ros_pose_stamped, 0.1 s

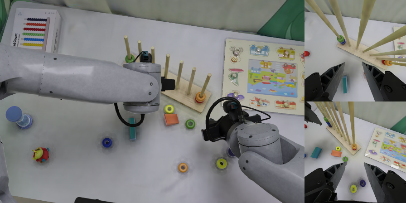R 340 -175 145, 46 21 -86, 41 -91 0, 44. L 403 26 132, 35 4 -93, 14 -99 1, 43. Camera 81 -39 1092, 28 4 -96, 16 -99 0
right_pose: {position: {x: 0.3397, y: -0.1749, z: 0.1447}, orientation: {x: -0.943, y: -0.205, z: -0.256, w: 0.053}}
right_gripper: {position: 0.0438}
left_pose: {position: {x: 0.4027, y: 0.0258, z: 0.1323}, orientation: {x: -0.981, y: -0.068, z: -0.180, w: 0.009}}
left_gripper: {position: 0.0433}

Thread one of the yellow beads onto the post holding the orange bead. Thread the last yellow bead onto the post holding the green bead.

right_pose: {position: {x: 0.3224, y: -0.1821, z: 0.1302}, orientation: {x: -0.945, y: -0.203, z: -0.253, w: 0.054}}
right_gripper: {position: 0.0444}
left_pose: {position: {x: 0.3977, y: 0.0146, z: 0.1184}, orientation: {x: -0.981, y: -0.061, z: -0.185, w: 0.007}}
left_gripper: {position: 0.0439}
